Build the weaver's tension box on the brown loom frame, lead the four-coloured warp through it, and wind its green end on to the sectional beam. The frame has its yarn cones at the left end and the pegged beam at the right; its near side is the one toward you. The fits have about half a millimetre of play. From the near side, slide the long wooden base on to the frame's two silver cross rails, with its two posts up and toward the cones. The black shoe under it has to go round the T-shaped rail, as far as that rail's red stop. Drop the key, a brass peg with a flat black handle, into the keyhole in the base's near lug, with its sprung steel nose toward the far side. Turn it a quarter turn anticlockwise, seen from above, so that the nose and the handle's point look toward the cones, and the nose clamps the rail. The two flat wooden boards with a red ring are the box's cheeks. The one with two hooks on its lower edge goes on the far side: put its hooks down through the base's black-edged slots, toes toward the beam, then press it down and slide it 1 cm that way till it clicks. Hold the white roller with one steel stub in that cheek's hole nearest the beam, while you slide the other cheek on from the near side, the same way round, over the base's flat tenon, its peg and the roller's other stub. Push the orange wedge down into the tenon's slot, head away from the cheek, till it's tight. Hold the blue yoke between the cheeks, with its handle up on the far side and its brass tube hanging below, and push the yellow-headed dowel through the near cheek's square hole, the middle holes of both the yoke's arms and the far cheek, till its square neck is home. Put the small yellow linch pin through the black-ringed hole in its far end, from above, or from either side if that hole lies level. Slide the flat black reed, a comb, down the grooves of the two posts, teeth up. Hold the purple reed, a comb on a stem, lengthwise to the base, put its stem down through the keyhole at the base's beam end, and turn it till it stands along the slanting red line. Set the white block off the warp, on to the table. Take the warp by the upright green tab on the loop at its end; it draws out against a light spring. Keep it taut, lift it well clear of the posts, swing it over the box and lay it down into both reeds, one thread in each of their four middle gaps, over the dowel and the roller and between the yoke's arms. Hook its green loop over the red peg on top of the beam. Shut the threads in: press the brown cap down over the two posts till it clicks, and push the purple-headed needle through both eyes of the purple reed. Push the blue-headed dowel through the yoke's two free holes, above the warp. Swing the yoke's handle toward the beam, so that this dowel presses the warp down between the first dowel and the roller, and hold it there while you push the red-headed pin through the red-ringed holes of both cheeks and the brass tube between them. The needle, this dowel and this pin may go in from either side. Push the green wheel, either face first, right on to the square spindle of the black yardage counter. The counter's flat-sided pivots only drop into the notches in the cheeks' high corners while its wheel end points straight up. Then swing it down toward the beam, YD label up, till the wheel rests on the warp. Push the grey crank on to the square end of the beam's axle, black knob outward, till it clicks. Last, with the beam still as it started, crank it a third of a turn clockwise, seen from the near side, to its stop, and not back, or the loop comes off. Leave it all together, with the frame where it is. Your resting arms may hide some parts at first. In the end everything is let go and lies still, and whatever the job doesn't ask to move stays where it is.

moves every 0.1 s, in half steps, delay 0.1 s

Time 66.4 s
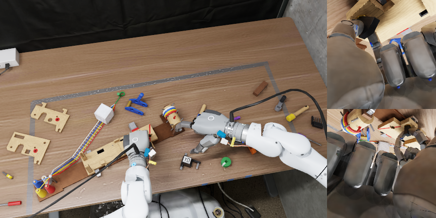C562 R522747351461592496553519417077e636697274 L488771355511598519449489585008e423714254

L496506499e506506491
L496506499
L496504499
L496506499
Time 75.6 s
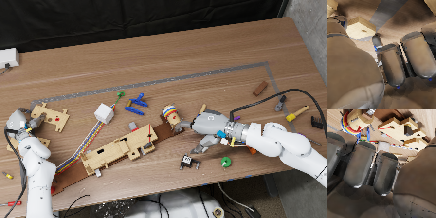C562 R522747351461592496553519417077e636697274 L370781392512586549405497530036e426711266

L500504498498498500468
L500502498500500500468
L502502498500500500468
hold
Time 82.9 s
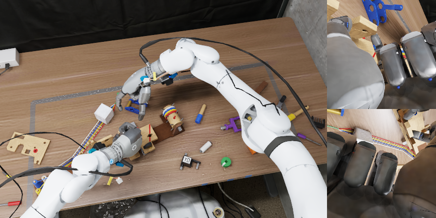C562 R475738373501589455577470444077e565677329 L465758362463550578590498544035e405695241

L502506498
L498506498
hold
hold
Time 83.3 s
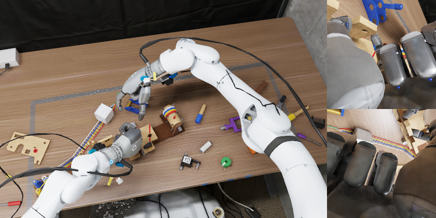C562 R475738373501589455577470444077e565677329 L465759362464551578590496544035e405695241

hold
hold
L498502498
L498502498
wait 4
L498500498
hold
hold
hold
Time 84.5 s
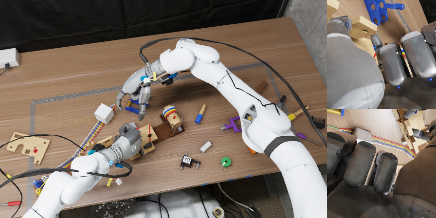C562 R475738373501589455577470444077e565677329 L465759361464551578590496544035e405695240

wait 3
L500502500
L500506500
L500508500
L500510498
L502510498
L503512496
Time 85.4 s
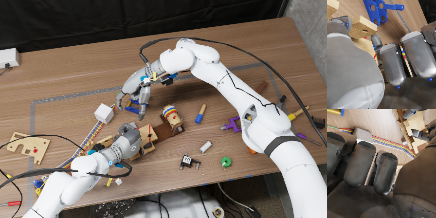C562 R475738373501589455577470444077e565677329 L464759362464550579590496544035e405695240

L500500500
L500500500500500500490
hold
hold
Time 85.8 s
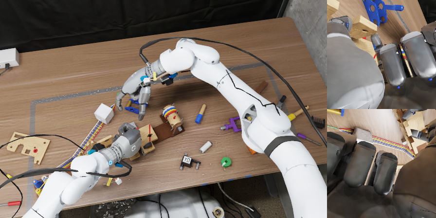C562 R475738373501589455577470444077e565677329 L464759362464550579590496544035e405696240

hold
hold
L503506495
L504508491498500502490
L504510491
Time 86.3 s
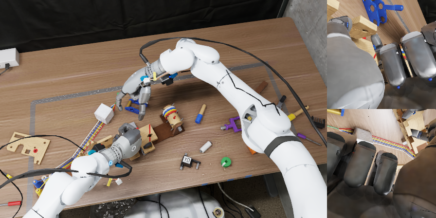C562 R475738373501589455577470444077e565677329 L465759362464549579590496544035e405696240

L503510495
L501510496
L500508498
L502506498
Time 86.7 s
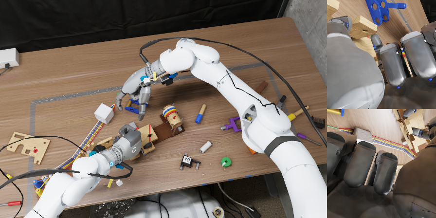C562 R475738373501589455577470444077e565677329 L465761361463550579590497544035e405696240

L502504498
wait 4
L502508498
L500514498
L498516498
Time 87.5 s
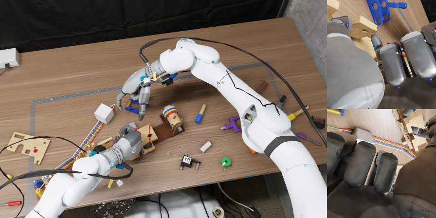C562 R475738373501589455577470444077e565677329 L465762361463550579590497544035e405696240

L500514498
L500514498
L500512498
L500510498
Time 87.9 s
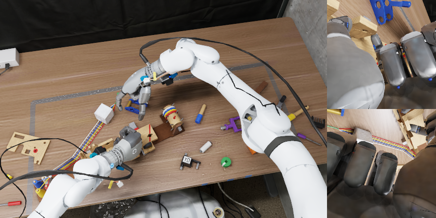C562 R475738373501589455577470444077e565677329 L465764361463550579590497544035e406697240

L500508498
L500506498
L500504498
L500500500
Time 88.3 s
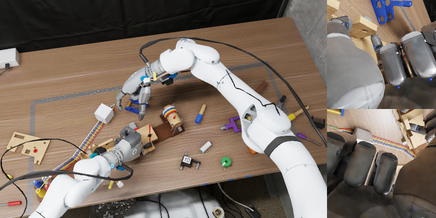C562 R475738373501589455577470444077e565677329 L465765361464550579590497544035e406698240

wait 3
L502500500
L504500501
L506500501
L506500501
L506500501
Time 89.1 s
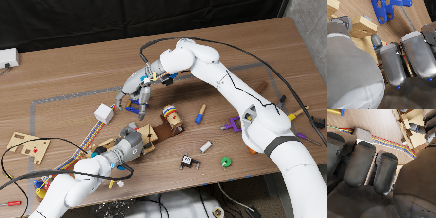C562 R475738373501589455577470444077e565677329 L465765361463550578590497544035e406698240

L506500501
L506500501
L504500501
hold
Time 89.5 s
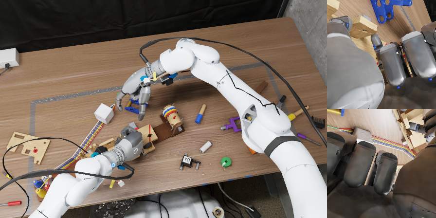C562 R475738373501589455577470444077e565677329 L466765361463550578590497544035e407698240

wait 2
L506500501500500498490
L508498502501502496490
L508498502
L510498502
L510498502
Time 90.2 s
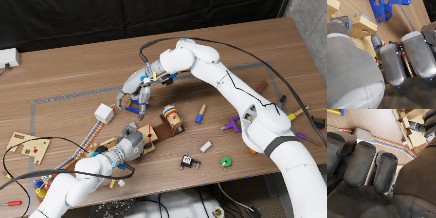C562 R475738373501589455577470444077e565677329 L466765362464550579590496543035e407699241

L508498502
L506498501
L506498501
L506498501
L504498499
L504498499
L504498501
L504498501
L504498501
L502498500500500498514
L500500500500500500513
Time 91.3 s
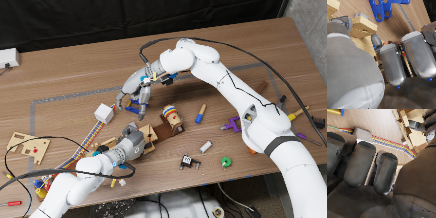C562 R475738373501589455577470444077e565677329 L467765362464551579590496543035e407699241

L502498498500500500522
L498498498500500500515
L496496497500500500507
L493496496
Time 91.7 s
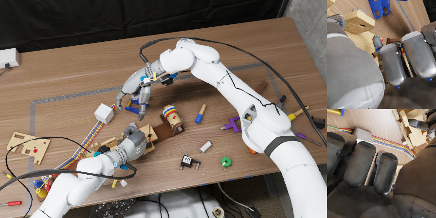C562 R475738373501589455577470444077e565677329 L469764361466551579590495542053e407699241

L490496500
L489498502
L489498504
L489498504
L491498502
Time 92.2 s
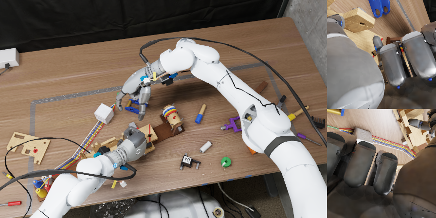C562 R475738373501589455577470444077e565677329 L468764361466551579590495542053e407699241

L494500501
L496500501
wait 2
R526510491509502498500 L508486479500498498500
R553520482517502495500 L519472457
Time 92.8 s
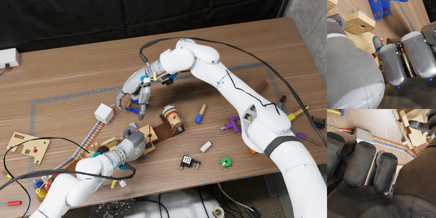C562 R476738374501590457577471443077e570679329 L468763360465551578590495544053e406698239

R570528469520500494463 L521472457497496487500
R568526465517500495463 L513480468494492478500
R564522468517500497489 L498484479497490477500
R566520468517500497500 L494484480497490477500
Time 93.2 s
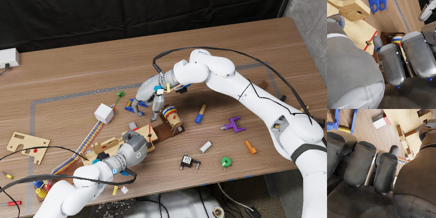C562 R490742370505595470575477438040e591685325 L470758354468557576586485548053e404694234

R568522469515502495500 L490486480494490478500
R568522469515502495500 L489484482494490478500
R542514476511500498500 L494490489497496485500
R544514476511500498500 L488490489497496485500
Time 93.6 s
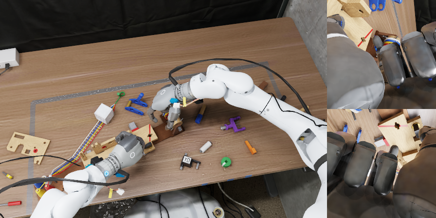C562 R502746365507598480574481435040e607687318 L469755350472564572580474554053e402690229

R556516477515502497500 L482488488496492481500e500494471
R569520473515502495500 L476484489496490479500e503496466
R543514478509502496500 L486492491497492485500
R543516478511502496500 L479490492497492485500
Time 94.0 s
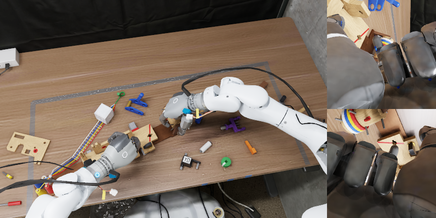C562 R513749361510599489572485432040e619686310 L465752349477569569574466559053e402688225

R553518478517502495500 L476486489494492478500
R569526471518502493500 L465484491494490478500e504498468
R544518476509500498500 L477492493497494487500e512516472
R543522478511500496500 L475488495497492485500
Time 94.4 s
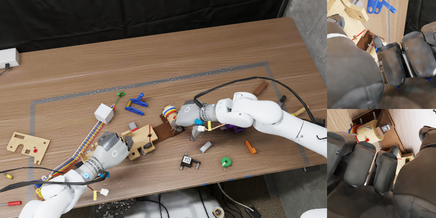C562 R523753358513599500571491430040e628683302 L461749347483574565565459564053e402686220

R553528482519502496500 L469482494496492479500
R565538472520504494500 L460480496496490479500
R542528474509502494500 L472492496497492487500e510512480
R535536479513502495500 L469490494495492485500e513516478
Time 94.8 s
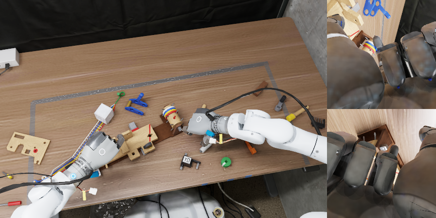C562 R533758355516598512570497428040e635680294 L455746346489577563556453568053e403686216

R539548490524502493500 L458480494495490474500
R539556477518502493500e517510458 L453478499497490477500
R522564480509502496500e504530470 L445478497495488474500
R515570497507502497500 L438474496494486468500
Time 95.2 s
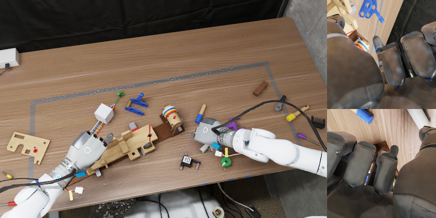C562 R539766355520594527569506428040e638680288 L448742345500581559542447573053e404687213

R507550497 L453484499496490481500
R504524493 L454484497496490481500
R499504496 L446474495494488470500
L453482499496488481500
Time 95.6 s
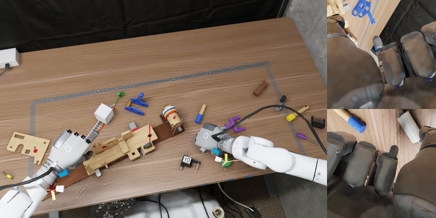C562 R540772355521594528569506428040e638684287 L437737344510582556526443578053e404687211

L451484498496488481500
L450478494494488470500
Re500512490 L456484497496490479500
Re500512490 L462486496495492483500
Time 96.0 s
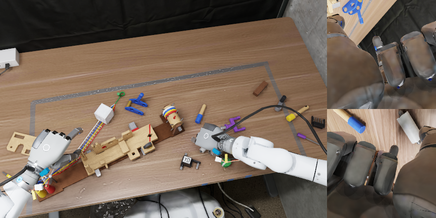C562 R540772355521594528569506428040e638684286 L428733344518582554511443582053e404686210

L464482495496492479500
L460484496496490481500
L474490497497494487500
L480492496498494487500
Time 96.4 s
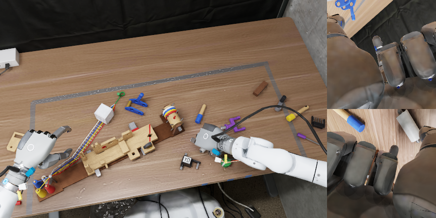C562 R540772355521594528569506428040e637685285 L422730343526581553500445583054e404686210

L482492496498494487500
L483492494498496489500
Re498512489 L485494495498496491500
Re498514489 L486494497498496491500
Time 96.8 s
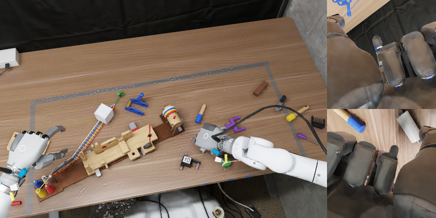C562 R540772355521594528569506428040e637686285 L419728343530579553493446584054e404686210

L488494498498496489500
L487494495498496491500
L491498496497498493500
L496500497
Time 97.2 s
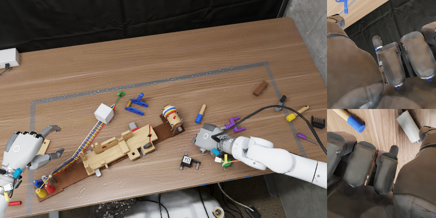C562 R540772355521594528569506428040e637687284 L417727342534578553488448585054e404686210

hold
hold
hold
hold
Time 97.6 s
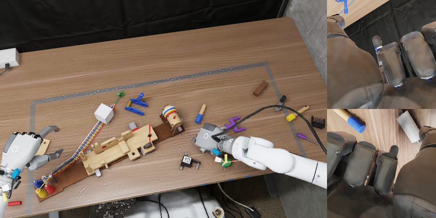C562 R540772355521594528569506428040e637687284 L416727342534578552488448585054e404686210

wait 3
R503512505500500500495
R505524507500500500495
R505528505
R500518498
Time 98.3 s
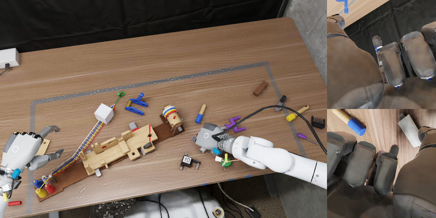C562 R541775356521594528569506428037e637688284 L417727342534578552488448585054e404686210

R500514498
R500514500
R502518500e496518491
R500518498e494520489
